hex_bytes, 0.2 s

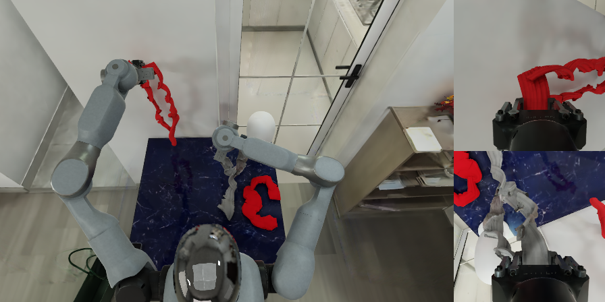R -1 951 682, -1 82 58, -93 -21 29, 42. L -350 722 884, -3 57 82, 7 82 -57, 40. Camera 1344, 0 84 55, 100 0 0

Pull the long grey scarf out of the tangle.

67392C72B7C278D6ACFFF800800800800800800FFF
